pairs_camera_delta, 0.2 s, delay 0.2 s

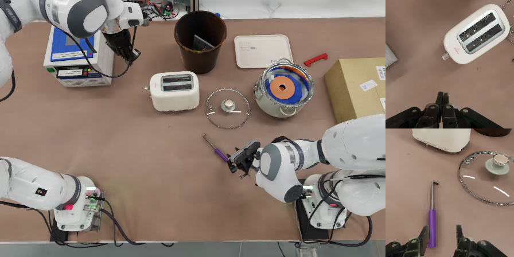R 177 108 996, -35 -24 90, 79 -59 15, 40. L -228 -236 820, 1 36 93, 88 45 -18, 0. Camera 1061, -1 -35 -94

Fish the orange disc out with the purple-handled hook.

R: position x=-13 y=+28 z=+20 rotation rx=-1.8 ry=-4.2 rz=-3.4 grip=-1 | L: position x=+0 y=+0 z=+0 grip=-1
